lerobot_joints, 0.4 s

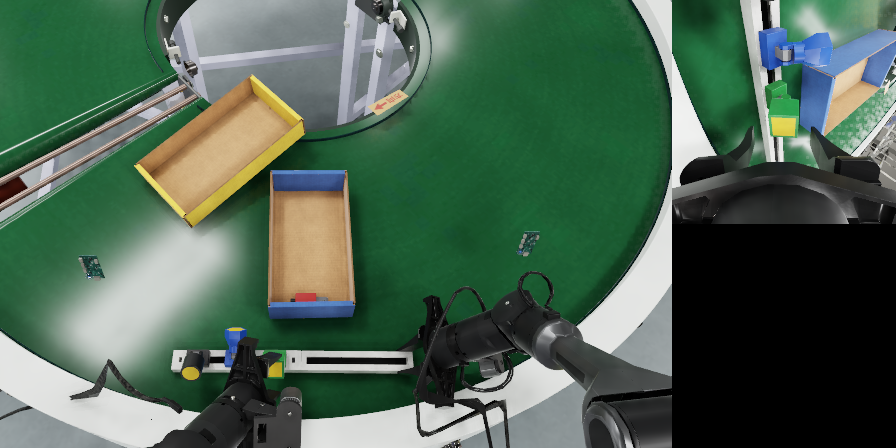R joints 3 93 -33 52 47 55, 211 -157 18, -1 56 -83, 100 0 -2, 30. L joints -76 76 -30 69 30 -32, 176 47 85, 60 -39 -70, 75 -2 66, 52. Camera -2 2 850, 48 -6 -88, -2 -100 5
{"right_j1.pos": 3.3, "right_j2.pos": 93.0, "right_j3.pos": -33.0, "right_j4.pos": 52.0, "right_j5.pos": 46.5, "right_j6.pos": 54.7, "right_grip.pos": 36, "left_j1.pos": -75.7, "left_j2.pos": 76.5, "left_j3.pos": -29.7, "left_j4.pos": 69.1, "left_j5.pos": 29.6, "left_j6.pos": -31.7, "left_grip.pos": 62}

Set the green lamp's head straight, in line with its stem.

{"right_j1.pos": 3.4, "right_j2.pos": 92.9, "right_j3.pos": -32.8, "right_j4.pos": 51.7, "right_j5.pos": 45.0, "right_j6.pos": 54.2, "right_grip.pos": 0, "left_j1.pos": -71.2, "left_j2.pos": 78.0, "left_j3.pos": -28.5, "left_j4.pos": 76.4, "left_j5.pos": 23.1, "left_j6.pos": -37.7, "left_grip.pos": 53}
